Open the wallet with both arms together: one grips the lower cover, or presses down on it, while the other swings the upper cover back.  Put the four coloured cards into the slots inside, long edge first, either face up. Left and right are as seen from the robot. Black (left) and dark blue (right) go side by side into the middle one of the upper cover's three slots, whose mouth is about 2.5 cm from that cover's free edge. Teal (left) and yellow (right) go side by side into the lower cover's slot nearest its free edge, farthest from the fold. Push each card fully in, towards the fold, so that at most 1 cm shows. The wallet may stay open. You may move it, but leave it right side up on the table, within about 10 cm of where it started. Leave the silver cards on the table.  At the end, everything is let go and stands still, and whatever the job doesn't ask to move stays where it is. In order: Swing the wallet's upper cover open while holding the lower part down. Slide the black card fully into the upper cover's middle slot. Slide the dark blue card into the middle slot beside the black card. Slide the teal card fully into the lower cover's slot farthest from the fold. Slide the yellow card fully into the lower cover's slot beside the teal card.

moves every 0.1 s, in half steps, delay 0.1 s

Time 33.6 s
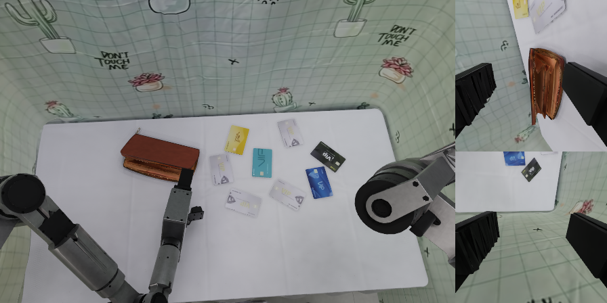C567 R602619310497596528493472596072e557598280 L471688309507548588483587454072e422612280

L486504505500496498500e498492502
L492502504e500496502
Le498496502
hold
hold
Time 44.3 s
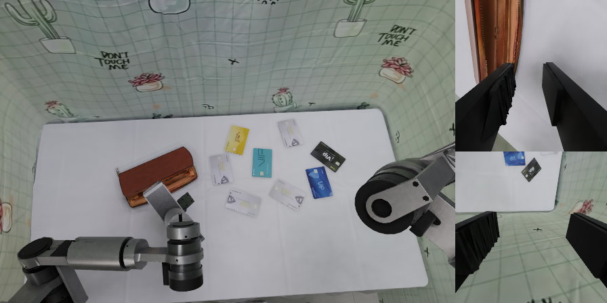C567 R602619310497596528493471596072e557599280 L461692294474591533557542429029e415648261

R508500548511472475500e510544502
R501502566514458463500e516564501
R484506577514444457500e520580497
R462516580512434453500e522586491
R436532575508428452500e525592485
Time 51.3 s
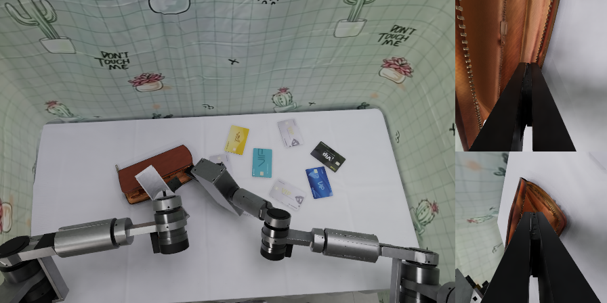C567 R472698320434554552542584467000e591661259 L452705307475591533558541429000e405648262

R496502504 L504492496
L504490496
hold
hold
hold
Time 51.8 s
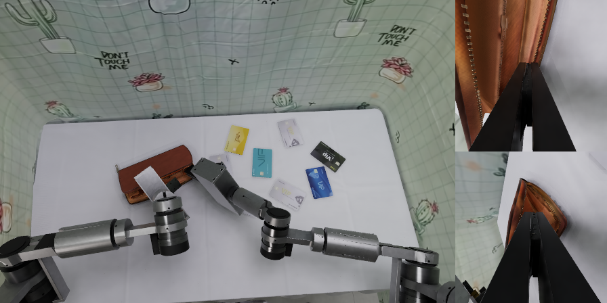C567 R473699321434554552543584467000e590661259 L452705307474591532558541429000e405648262

hold
hold
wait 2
L494494506500502498500
L487490511
L490496509
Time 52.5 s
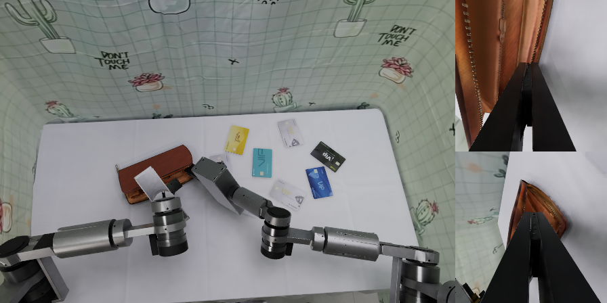C567 R473699321435554552543584466000e591661259 L451704307475591532557540429000e404648262

L494504504502500502500
L496504502
L496504502
L498504502
L498504500
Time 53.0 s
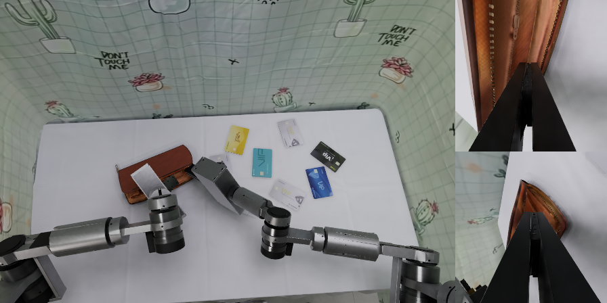C567 R473699321435554552543584466000e591661259 L451704308475591533557541429000e403648262

L496504500
L496502502
L498502502
L500504500
L500506500
L498506500
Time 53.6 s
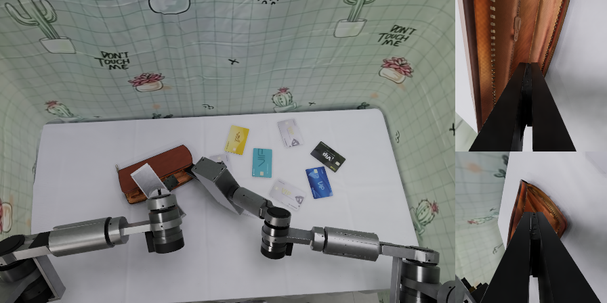C567 R473699321435554552543584466000e591661259 L450704309475591534557542429000e403648262

L498506500
L500506500
L500506500
L498506500
L498504502
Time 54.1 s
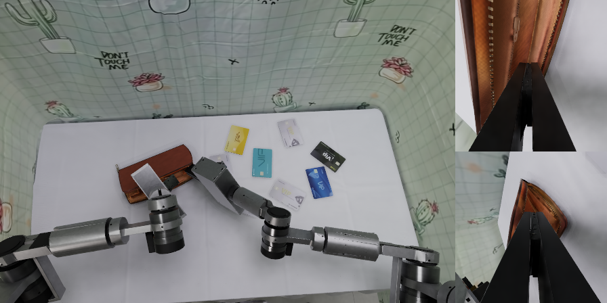C567 R473699321435554552543584466000e591661259 L451705309475591534557542429000e403648262

hold
L498504500
L498504500
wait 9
R496492508500500500540
R491484516500500500540
R491480518500500500540
R491480518500500500530
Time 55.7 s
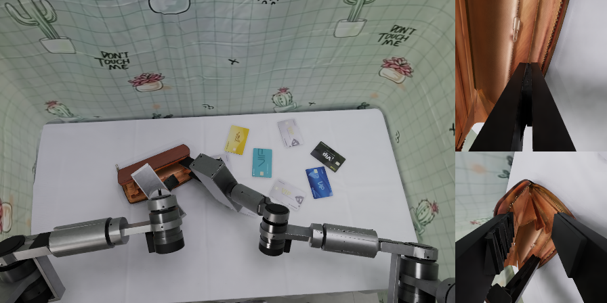C567 R472696323434555552542584466058e589659262 L451705309475591534557542430000e403648262

R491484516500500500512
R489486517
R489488521
R489488523e493478526
R489488523e493476526
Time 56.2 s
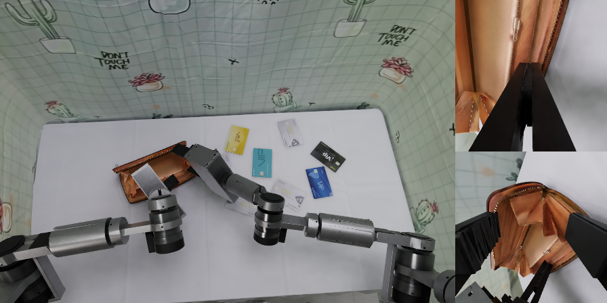C567 R469693329434554552542584466069e586655266 L451705309475591534557542430000e403648262

R493488520
R491494518
R489496523
R489496525
R489496525
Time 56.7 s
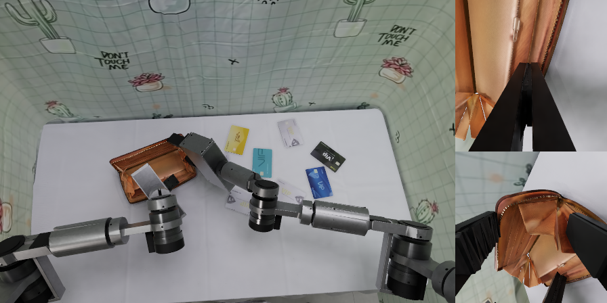C567 R466691335434554552543584466069e584651270 L451705309475591534557542430000e403648262

R493496514
R508494498 L500494498
R522494493 L502484498
R526494493e532500510 L502482498
R526494493e532500510 L506480500
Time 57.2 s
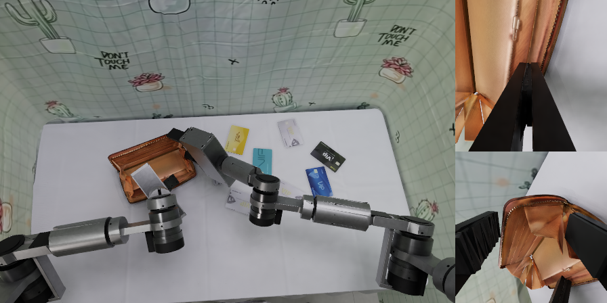C567 R469689336434554553542584467069e585649272 L450704308474591533557542429000e403648262

R528494495 L506478500
R516498497 L504486500
R516496499 L500486500500500498517
R520492497 L498482500498500500517
R520492497 L500484502500500500505
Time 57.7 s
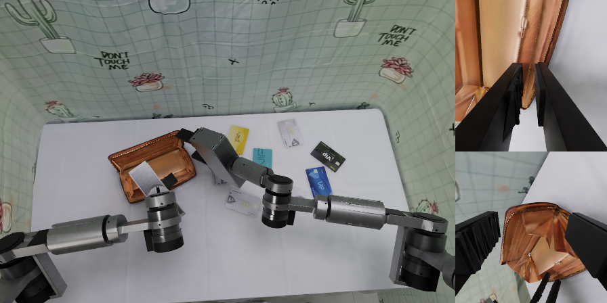C567 R474687335434554553542584466069e592650273 L450699308475591532557541429018e403647263

R518492497 L502484502
R516494497e510512491 L500486500
R514494499e509512488 L500488500
R512494497 L498488500
R508496496 L500490500
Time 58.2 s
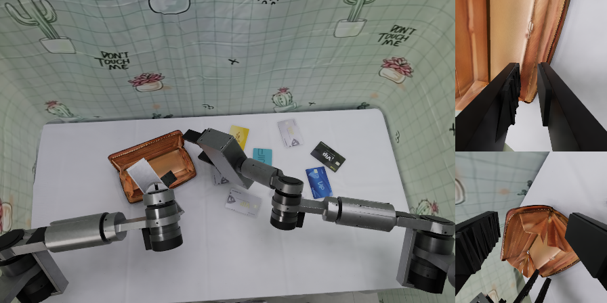C567 R478685333434554552543584467069e595651272 L450696308475591533557541429018e404646264

R504500498 L502492500500500500516
L500490502500500500516
L500490502
L500492500
L500492500
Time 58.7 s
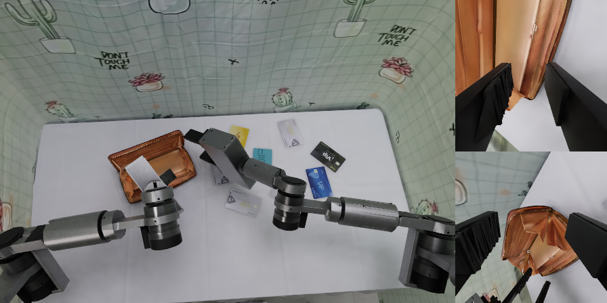C567 R478685333434554552543584467069e596652272 L450694308475591533557541429034e404645265

L500492500
L500494500
L500494500
L502494500
L502496500
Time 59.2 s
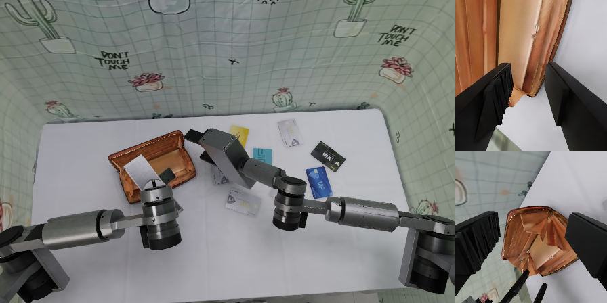C567 R478685333434554552543584467069e596652272 L450692308475591533557541429034e404644265

L500496500
L500494500
L500494500
L500496500
L500496500
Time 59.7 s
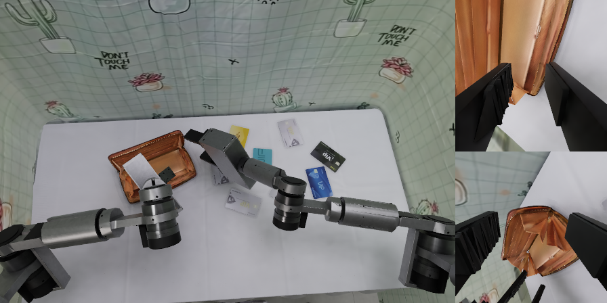C567 R478685333434554552543584467069e596652272 L450690309475591533557542429034e405644266

L500496500
L500496500
L500496500
Re496506492 L500496500
Re496506494
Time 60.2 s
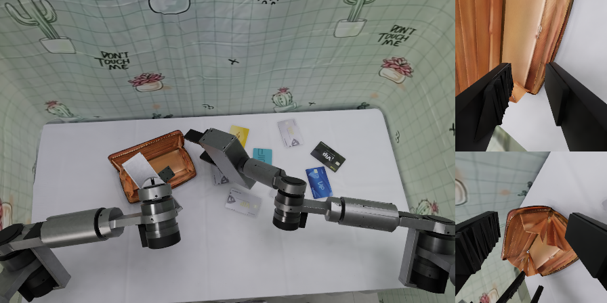C567 R479685333434554552543584467069e596652272 L450689309475591533557542429034e405643266

hold
hold
hold
R504496502496504502500e498506494
R514492507488512507500e497514484
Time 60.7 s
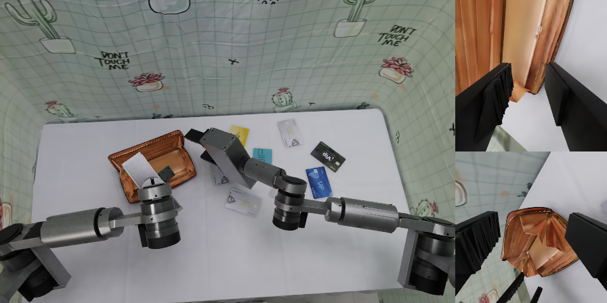C567 R479685333435555552542584465069e596654269 L450689309475591533557541429034e405643266

R528488509477520515500e496526468
R546488510467528518500e494536454
R564496511459534522500e491540441
R578506506455536526500e491544431
R592516497453536524500e490542425
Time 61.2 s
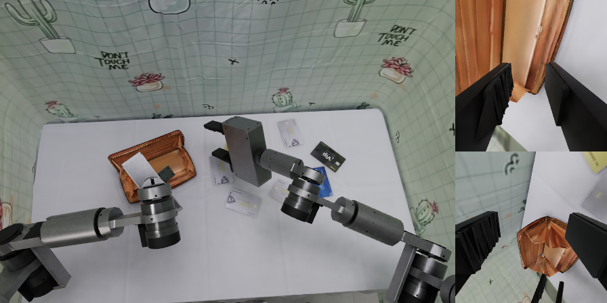C567 R494683336438560551513572431069e594661258 L450689309475591533557541429034e405643266

R599526489453536522500e488536423
R593530481459532522500e490530427
R585530476465526518500e491524435
R567526477473520513500e492516452
R539516486486512507500e495508472
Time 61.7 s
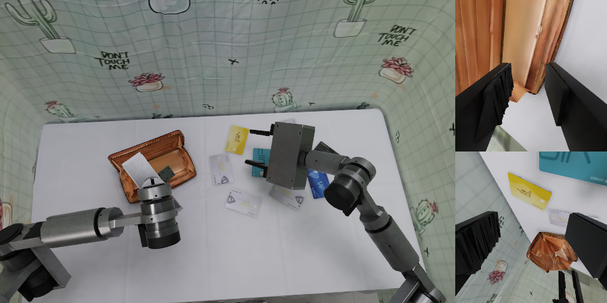C567 R518690332441567545481542411070e592669242 L450689309475591533557541429034e405643266

R514508495494504502500e497502490
hold
hold
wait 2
R516502507498502498500e502500502
R555508521492510494500e500496510
